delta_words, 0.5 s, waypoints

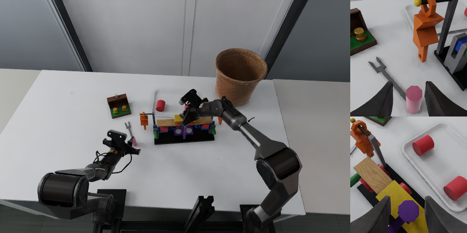R 56 741 521, -51 75 42, 64 0 77, 39. L -199 836 444, 24 47 85, 95 4 -30, 37. Camera 937, 1 83 56, 100 -2 0

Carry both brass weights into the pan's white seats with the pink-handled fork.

R right 0 open 1 L right 2 down 37 near 10 tipnear 2 cw 4 tipright 1 open 1
